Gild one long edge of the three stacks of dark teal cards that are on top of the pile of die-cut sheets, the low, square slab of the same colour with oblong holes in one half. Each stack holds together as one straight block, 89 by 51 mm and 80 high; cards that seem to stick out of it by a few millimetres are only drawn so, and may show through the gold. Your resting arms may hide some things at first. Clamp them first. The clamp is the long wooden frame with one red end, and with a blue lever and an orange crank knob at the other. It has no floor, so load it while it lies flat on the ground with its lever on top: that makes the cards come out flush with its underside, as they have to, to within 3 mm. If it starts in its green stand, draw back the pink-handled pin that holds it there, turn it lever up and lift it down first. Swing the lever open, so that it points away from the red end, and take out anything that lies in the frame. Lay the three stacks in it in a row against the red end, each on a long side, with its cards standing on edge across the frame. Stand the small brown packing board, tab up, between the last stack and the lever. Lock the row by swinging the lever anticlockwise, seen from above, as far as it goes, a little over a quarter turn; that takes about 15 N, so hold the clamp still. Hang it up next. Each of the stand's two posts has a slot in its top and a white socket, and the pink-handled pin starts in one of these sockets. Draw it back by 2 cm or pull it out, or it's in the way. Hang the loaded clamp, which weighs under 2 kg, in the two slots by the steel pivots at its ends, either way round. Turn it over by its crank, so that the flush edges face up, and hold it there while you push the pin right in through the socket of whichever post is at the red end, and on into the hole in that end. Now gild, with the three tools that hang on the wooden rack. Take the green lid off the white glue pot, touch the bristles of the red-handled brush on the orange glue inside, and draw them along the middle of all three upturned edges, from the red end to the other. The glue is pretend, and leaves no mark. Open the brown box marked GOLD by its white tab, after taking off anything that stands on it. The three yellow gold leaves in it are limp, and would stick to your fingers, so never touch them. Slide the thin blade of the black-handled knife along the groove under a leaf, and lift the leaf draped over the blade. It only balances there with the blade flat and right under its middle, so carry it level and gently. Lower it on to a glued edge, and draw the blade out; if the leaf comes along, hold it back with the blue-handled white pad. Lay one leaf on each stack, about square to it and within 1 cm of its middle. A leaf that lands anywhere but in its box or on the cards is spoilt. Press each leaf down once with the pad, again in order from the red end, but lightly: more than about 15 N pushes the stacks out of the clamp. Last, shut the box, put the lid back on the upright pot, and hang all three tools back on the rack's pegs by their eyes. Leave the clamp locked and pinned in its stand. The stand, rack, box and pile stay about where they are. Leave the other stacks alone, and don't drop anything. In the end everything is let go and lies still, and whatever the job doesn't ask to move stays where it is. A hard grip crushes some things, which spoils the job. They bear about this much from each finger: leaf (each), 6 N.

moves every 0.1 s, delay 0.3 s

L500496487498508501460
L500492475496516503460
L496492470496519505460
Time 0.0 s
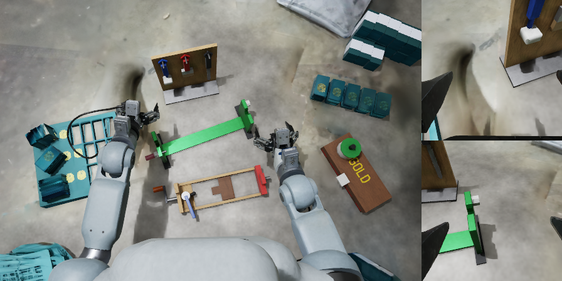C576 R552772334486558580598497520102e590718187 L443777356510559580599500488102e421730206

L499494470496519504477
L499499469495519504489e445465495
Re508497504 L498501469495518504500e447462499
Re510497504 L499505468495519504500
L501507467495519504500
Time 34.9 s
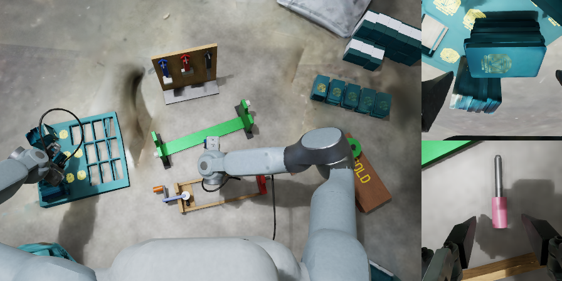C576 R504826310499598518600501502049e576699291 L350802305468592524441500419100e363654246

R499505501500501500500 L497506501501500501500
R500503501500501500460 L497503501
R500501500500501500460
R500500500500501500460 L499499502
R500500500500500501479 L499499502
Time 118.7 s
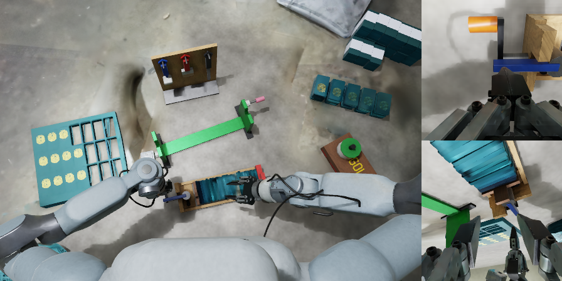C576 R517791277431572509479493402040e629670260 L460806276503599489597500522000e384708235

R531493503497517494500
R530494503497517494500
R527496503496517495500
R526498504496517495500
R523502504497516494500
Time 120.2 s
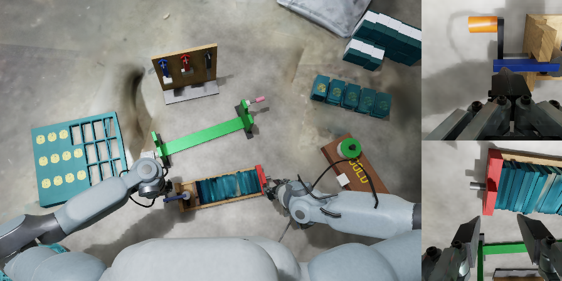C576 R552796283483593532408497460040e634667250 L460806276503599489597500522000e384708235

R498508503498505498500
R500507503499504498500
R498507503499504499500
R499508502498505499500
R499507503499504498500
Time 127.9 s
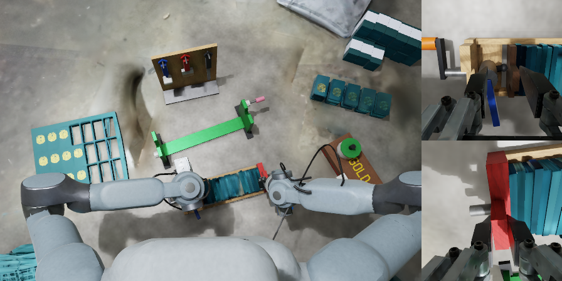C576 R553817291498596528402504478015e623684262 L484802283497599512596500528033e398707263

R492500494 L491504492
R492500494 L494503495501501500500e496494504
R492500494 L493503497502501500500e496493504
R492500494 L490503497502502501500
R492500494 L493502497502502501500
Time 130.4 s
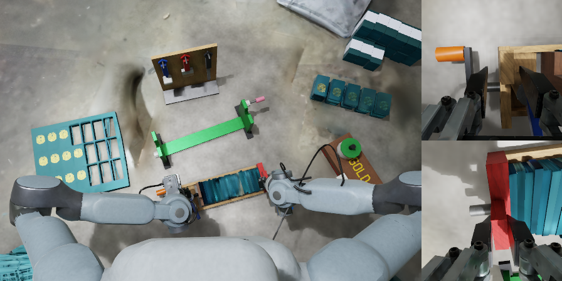C576 R553817291498596528402504478015e623684262 L473811280493596526597500524033e393704262

R492500494 L501508500500498500500
R492500494 L501508500e506503505
R492500494 L501506500e505501506
R492500494 L499502502500500501466
R492500494 L499501501500499500466
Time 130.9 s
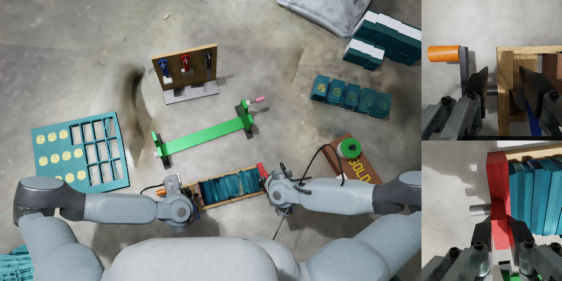C576 R553817291498596528402504478015e623684262 L474814280493596525596499527033e395705261

R492500494 L500501501500499500478
R492500494 L500501500500500500486
R492500494 L500501500500500500486
R492500494 L500501500500500500486
R492500494
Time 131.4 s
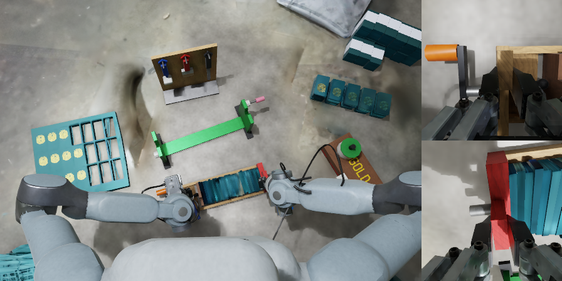C576 R553817291498596528402504478015e623683261 L474815280493596525596500527014e395705263

R492500494
R492500494
R492500494
R492500494
R492500494
R492500494
R492500494
R496477497500496501490 L500481501501500499490
R500455500500493500490 L500461500501500498490
R500442504501495499490 L502449503501499497490
R500442506 L502448504501499497490
R496443507502499498490 L499449506501499497490
R494444511 L497450509
R491454522 L493458519502499499490
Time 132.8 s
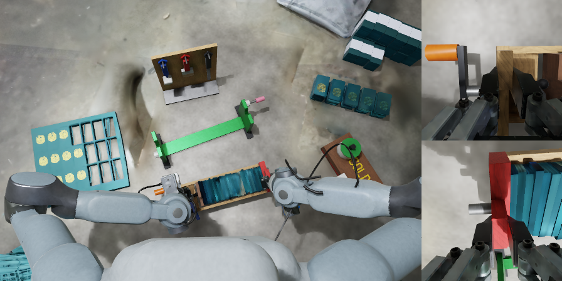C576 R553800290497596527404504472014e628675259 L474801280495597526596498527014e391700264

R489463530502498499490 L491466526502499499490
R486474536502498500490 L488476531502498499490
R485481538502498500490 L487483533
R491490525 L492491521e495483508
R491492526 L492492522501498500490e497483510
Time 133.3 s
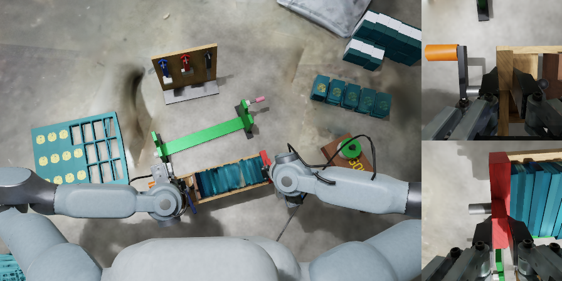C576 R550779297499596527405507471014e630667259 L471782286497597526596495528014e384690265

R489494529501498500490 L490493526
R492493527 L493493524
R492495528502499501490 L492494525502498500490
R489499529 L490496526
R491497526 L492495524e499488507
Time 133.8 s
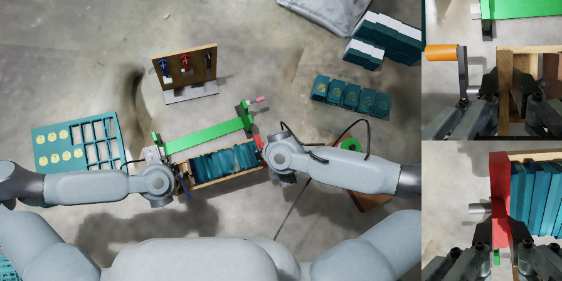C576 R545775311498596528405507469014e626667266 L466778297497597526595495530014e381682267

R492497528501499501490 L492495525502498501490e501488509
R489501530 L490498527
R492499525 L493497524
R492499527501499501490e489493516 L492497524501499501490
R489503531e485492520 L491499527500498501490
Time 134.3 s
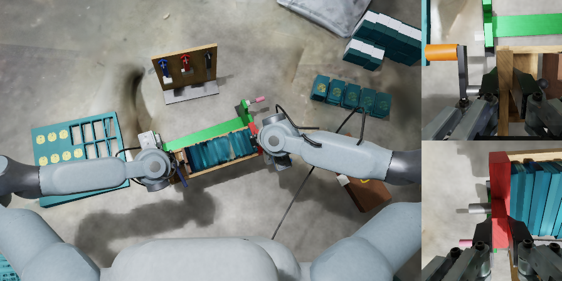C576 R541775322496596527406505467014e622668273 L462777307495597525595497532014e380678269

R493500526 L493498524
R494500523501499501490 L494498522
R493503522 L494499521500499500490e503492508
R492501526e486492516 L492498524e503491510
R495498517e490488513 L495497517
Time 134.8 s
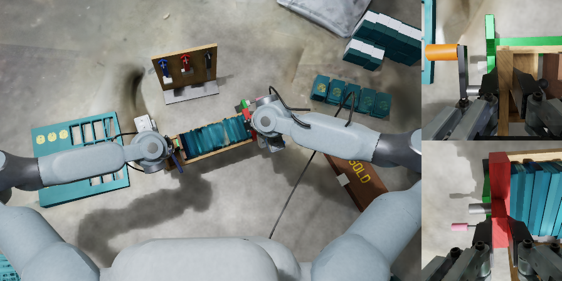C576 R537777333494596527406504465014e616667281 L458778317493597525594498534014e381676271

R497499513501499500490 L497497513501500501490
R497500513 L497498512
R496500514500500501490 L497498513
R497499512e492489509 L497498512
R498498511e492486510 L498497511500499500490
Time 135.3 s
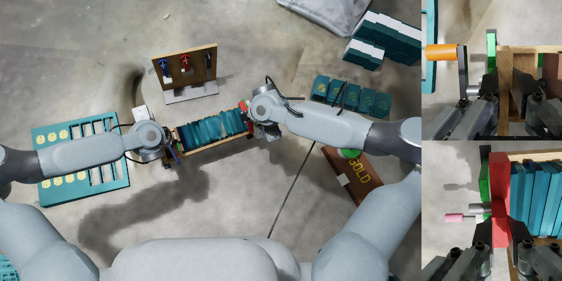C576 R534778341493596527407503464014e611665286 L455778324492597525594499535014e382674273

R498497512 L498497510
R498498512 L498497510
R497498511501499500490 L498498510e501493505
R499498508e494490506 L499498508e502493505
R499497506e496490505 L499497506
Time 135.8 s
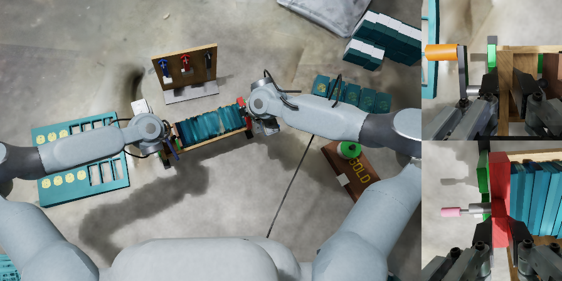C576 R532779345492596526407502464014e608662290 L454778328491597524594500535014e383673274

R500497503 L500497503
R500498503 L500498503
R500498503 L500498503
R500498502 L501498502
R500498502 L501498502
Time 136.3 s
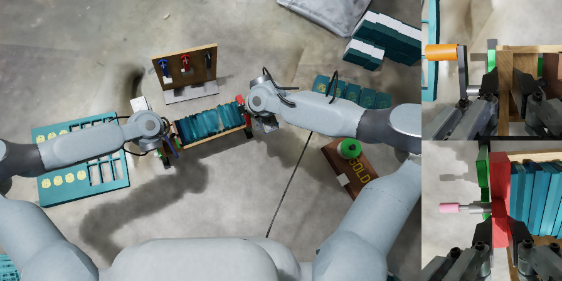C576 R532779347492596526407502464014e606660292 L454778330491597524594500535014e383672276

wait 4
R501503501 L501502501
R501506502 L501505502
R501507501499500500490 L501507501499499500490
R501508499e493494506 L501508499
R501509498e492493507 L500509499
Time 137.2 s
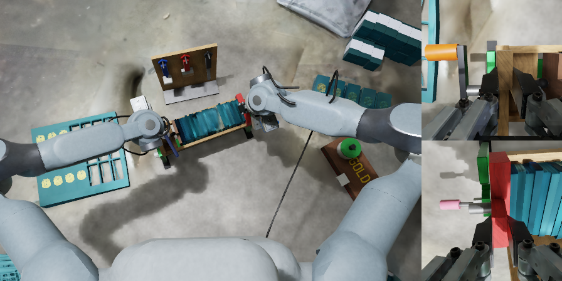C576 R532779348492596527407502463014e606660292 L454778331491596525594500535014e383672276

R500507499 L500507500
R500507499 L500507500
R500508499 L499508500
R500508498 L499508499
R500508498e493497505 L500508498
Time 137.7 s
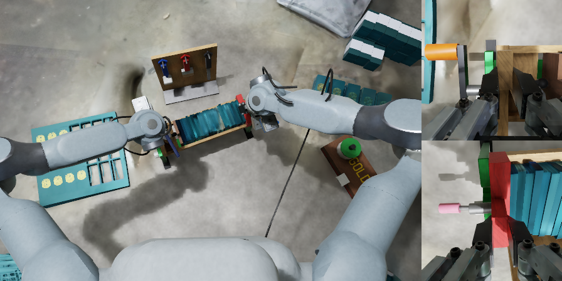C576 R532782349492596526407502463014e603658294 L454781331491597524593500536014e385673276

R500509498e492496506 L500509499
R501507498 L500508499
R500507499 L499508500
R499508499 L499508499
R500508498 L499508499
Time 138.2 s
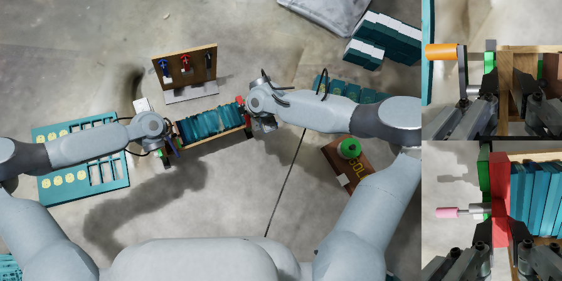C576 R532785348492596526407502463014e601658295 L454784331491597524593500536014e385674277

R500509497 L500508498
R500510498 L500509499
R500509498e494500504 L499508499
R500508498e493499504 L499508499
R500508498 L500509499
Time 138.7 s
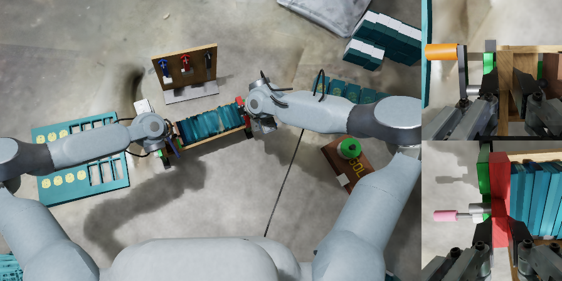C576 R532788349492596526407502463014e600659296 L454787331491597524593500536014e386676277

R500507499 L500508499
R500508498 L499508499
R500509499 L499508499
R499507499 L499507500
R499506499 L499506500
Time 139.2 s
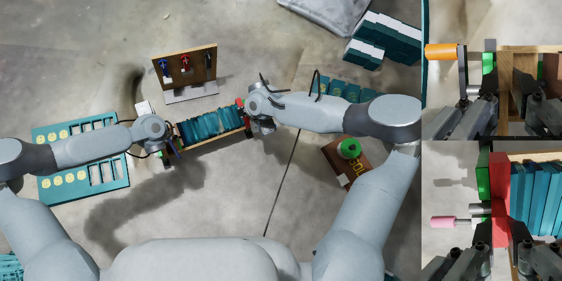C576 R532791348492596526407502463014e598660297 L454791331491597524593500536014e387677277

R499506499 L499506500
R499507499 L499507500
R499507499 L499507500
R499505499 L499505500
R500500500 L500500500
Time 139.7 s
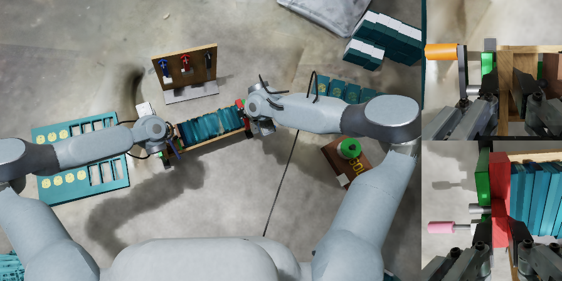C576 R532794348492596526407502463014e598661297 L454793331491597524593500536014e388678277

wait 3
R500501500500500500521 L500501500500500500520
R500501500500500500521 L500501500500500500520
R500501499500500500517 L500501499500500500517
R502502497499500499506 L499502497499500500505
R502502497 L499502497
R501502498 L499502497
